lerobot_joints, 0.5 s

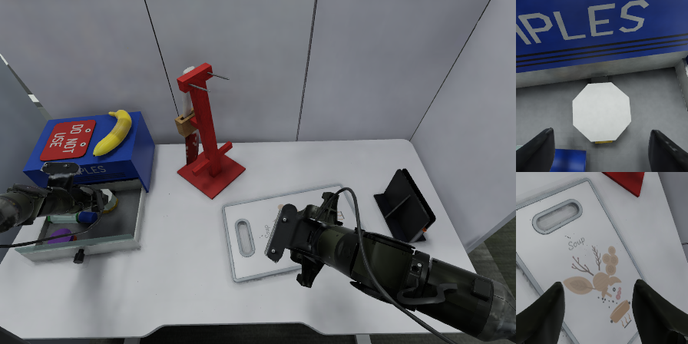R joints 60 71 -53 -32 45 -2, 233 -74 234, 60 29 -74, 79 -32 52, 45. L joints 27 101 -55 -49 21 70, 396 435 88, 58 1 -81, -1 -100 -2, 65. Camera -11 -10 699, 63 2 -78, 1 -100 -2
{"right_j1.pos": 60.1, "right_j2.pos": 71.1, "right_j3.pos": -53.4, "right_j4.pos": -31.8, "right_j5.pos": 45.4, "right_j6.pos": -1.5, "right_grip.pos": 45, "left_j1.pos": 27.4, "left_j2.pos": 100.8, "left_j3.pos": -54.8, "left_j4.pos": -49.0, "left_j5.pos": 21.3, "left_j6.pos": 69.6, "left_grip.pos": 65}

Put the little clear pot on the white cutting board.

{"right_j1.pos": 60.1, "right_j2.pos": 71.1, "right_j3.pos": -53.4, "right_j4.pos": -31.8, "right_j5.pos": 45.4, "right_j6.pos": -1.5, "right_grip.pos": 46, "left_j1.pos": 26.3, "left_j2.pos": 101.0, "left_j3.pos": -53.8, "left_j4.pos": -51.6, "left_j5.pos": 17.9, "left_j6.pos": 68.0, "left_grip.pos": 66}
